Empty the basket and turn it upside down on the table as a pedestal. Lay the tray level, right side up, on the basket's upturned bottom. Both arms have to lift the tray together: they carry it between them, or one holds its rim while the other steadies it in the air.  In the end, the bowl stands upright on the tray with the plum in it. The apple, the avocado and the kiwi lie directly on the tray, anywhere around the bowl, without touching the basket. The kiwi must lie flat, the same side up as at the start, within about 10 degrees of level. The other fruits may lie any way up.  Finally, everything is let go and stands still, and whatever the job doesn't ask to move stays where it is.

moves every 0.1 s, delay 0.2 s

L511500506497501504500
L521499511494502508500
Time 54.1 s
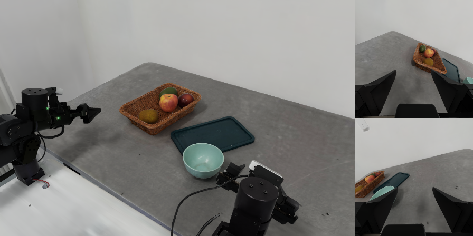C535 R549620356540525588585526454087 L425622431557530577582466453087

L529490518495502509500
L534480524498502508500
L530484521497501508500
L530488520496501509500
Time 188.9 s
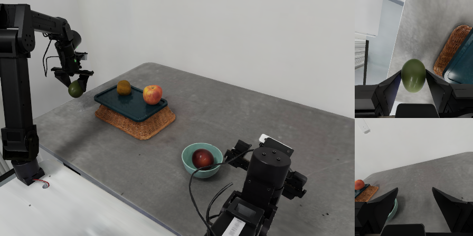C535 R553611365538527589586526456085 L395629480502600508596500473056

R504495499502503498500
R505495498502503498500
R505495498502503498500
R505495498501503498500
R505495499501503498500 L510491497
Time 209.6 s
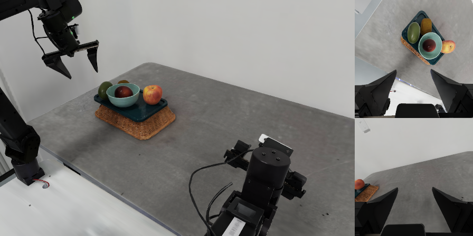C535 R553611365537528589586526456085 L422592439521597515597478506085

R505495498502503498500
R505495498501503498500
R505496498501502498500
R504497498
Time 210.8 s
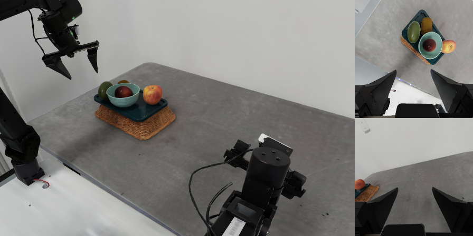C535 R553611365537527589586526456085 L422592439522597514597477506085

R505496498501503499500
R505496498501503499500
R505496498501503499500
R505495498502503498500
R505495498502503498500
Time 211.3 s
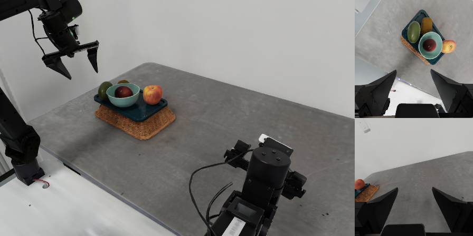C535 R553611365537528589586526456085 L422592439522597514597477506085

R505495498502503498500
R505495498502503498500
R505495498501503498500
R505496498501503498500
R505496498501503498500
R505495499502503498500
R505496499502503499500
R506495498502503499500
R506496498501503498500
R505496498501503498500
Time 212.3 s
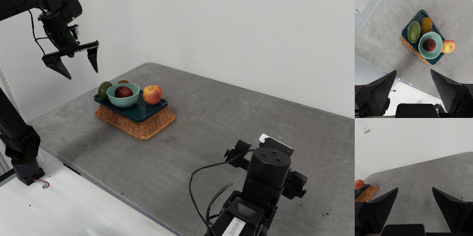C535 R553611365538527589586526455085 L422592439522597514597477506085

done
